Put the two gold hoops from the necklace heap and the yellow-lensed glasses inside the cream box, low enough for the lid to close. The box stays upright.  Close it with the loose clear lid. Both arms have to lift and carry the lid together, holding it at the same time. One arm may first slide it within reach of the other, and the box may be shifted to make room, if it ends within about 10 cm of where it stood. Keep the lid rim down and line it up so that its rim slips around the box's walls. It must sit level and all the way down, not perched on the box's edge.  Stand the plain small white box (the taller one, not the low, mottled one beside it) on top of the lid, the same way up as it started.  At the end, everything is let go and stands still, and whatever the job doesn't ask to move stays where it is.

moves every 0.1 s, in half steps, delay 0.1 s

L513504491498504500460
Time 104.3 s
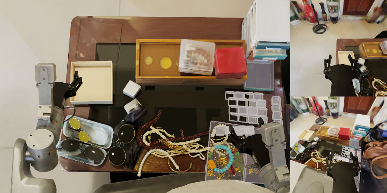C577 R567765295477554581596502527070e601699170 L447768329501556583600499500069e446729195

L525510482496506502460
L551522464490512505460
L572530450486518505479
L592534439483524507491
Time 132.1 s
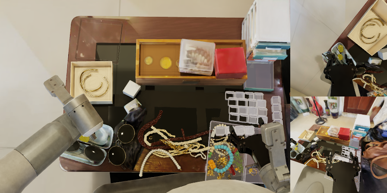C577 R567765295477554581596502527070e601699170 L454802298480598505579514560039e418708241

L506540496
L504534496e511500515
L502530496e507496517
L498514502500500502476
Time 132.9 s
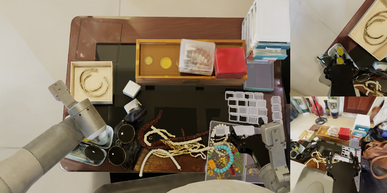C577 R567765295477554581596502527070e601699170 L455811298479598504578514561026e421709243

L500500500500500500490
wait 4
L500484500500502500490
L500468500500504500490
L500442502500514500490
L500424504500524500490
L502430524502530500490
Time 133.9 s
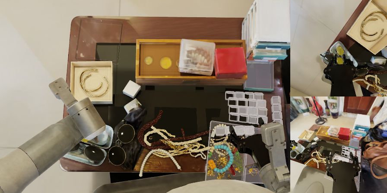C577 R567765295477554581596502527070e601699170 L455803297480598505582514555026e418706243

L503444542502532500490
L512466577500534500490e512468551
L520480607500538500490e536472571
L522488623504538502490
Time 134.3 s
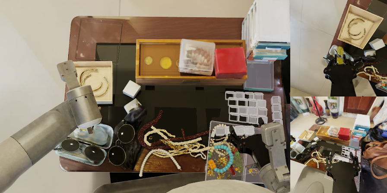C577 R567765295477554581596502527070e601699170 L457794307482598509593514533026e417700249

L521496619504538502490
L519510593500532502490
L516516575500526500490
L510518547500516500490
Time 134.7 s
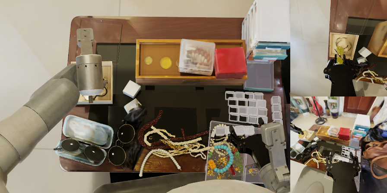C577 R567765295477554581596502527070e601699170 L461795329485598515599513509026e427698261

L502514528500510502490
L503508512
L500502502
L500500500
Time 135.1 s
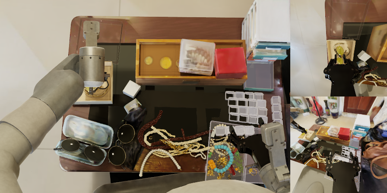C577 R567765295477554581596502527070e601699170 L462797334486598516599514503026e433698264

hold
L502516500
L502530500
L504546496
L502554496
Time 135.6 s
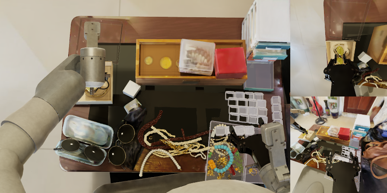C577 R567765295477554581596502527070e601699170 L462801334486598517599514502026e435699265

L502544496
L500530496
L500516498500500500514
L500508496500500500514
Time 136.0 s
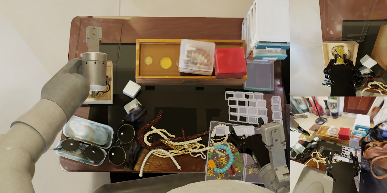C577 R567765295477554581596502527070e601699170 L462808334486598517599514502027e439701265

L502502498500500500512
hold
hold
hold
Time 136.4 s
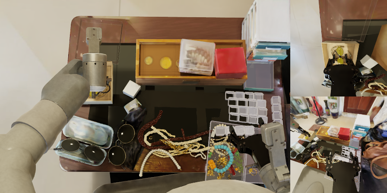C577 R567765295477554581596502527070e601699170 L462808334486598517599514502039e439701265

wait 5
L500482500500500500482
L500466500500500500482
L494452504506500496488
L490448505511500491500
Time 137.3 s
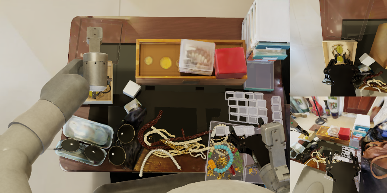C577 R567765295477554581596502527070e601699170 L463805333486598517599513502023e436700264

L460464503513500487500
L434480501513500487500
L418496500515500489500
L426504500515500489500
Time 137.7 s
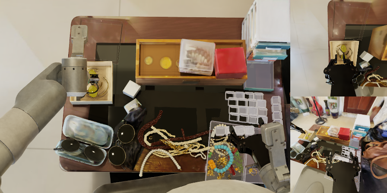C577 R567765295477554581596502527070e601699170 L456798334496596526600504502022e424697258

L447526494508498495500e478510470
L469540494e505522488
L496542494
L500532498
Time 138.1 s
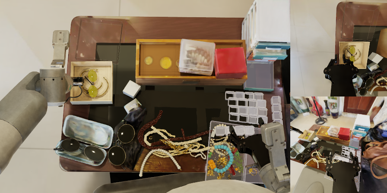C577 R567765295477554581596502527070e601699170 L447803334499595532600501502022e419698253

L500518500500500500477
L498506500500500500477
L498500500500500500487
hold
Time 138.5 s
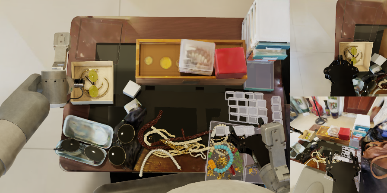C577 R567765295477554581596502527070e601699170 L448806334499595532600500502002e421699254

hold
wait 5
L491500493500512500498
L485500487500522500498
L472502476498530502498
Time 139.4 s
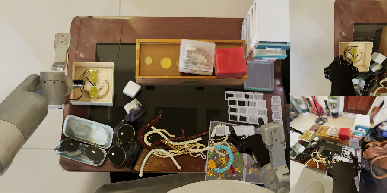C577 R567765295477554581596502527070e601699170 L447806333501595532600500497003e419698253

L468500472498536502498
L472500476498530500498
L479500484498520500498
L489500493500508502516
